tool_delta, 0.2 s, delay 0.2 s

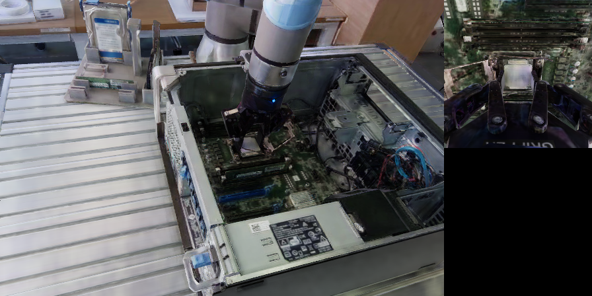R 112 475 477, -2 100 5, -96 -1 -29, 42. Camera 520, 9 72 69, 99 -12 0

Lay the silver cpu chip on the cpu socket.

R500500500500501500511
